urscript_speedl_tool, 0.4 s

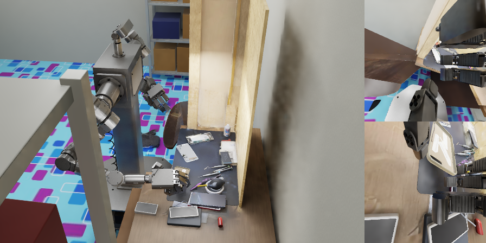R -48 1242 1249, 15 91 39, -88 -6 46, 63, tips -58 -57 142, -90 -151 147, -45 -132 134, -6 -90 64. L -120 1165 1836, 35 93 -8, 60 -29 -75, 20, tips -57 93 118, -57 115 114, -34 141 123, -11 105 31. Camera 1291, 0 56 83, 100 0 0

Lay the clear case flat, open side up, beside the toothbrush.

speedl(in_tool([0.026, -0.007, 0.006, 0.01, 0.03, 0.02]), a=5) # right
rq_move(131) # right
set_thumb([0.000, 0.000, 0.000]) # right
set_index([0.000, 0.000, 0.000]) # right
set_middle([0.000, 0.000, 0.000]) # right
set_ring([0.000, 0.000, 0.000]) # right
speedl(in_tool([0.000, -0.013, 0.007, 0.10, -0.07, 0.00]), a=5) # left
rq_move(211) # left
set_thumb([0.000, 0.000, 0.000]) # left
set_index([0.000, 0.000, 0.000]) # left
set_middle([0.000, 0.000, 0.000]) # left
set_ring([0.000, 0.000, 0.000]) # left
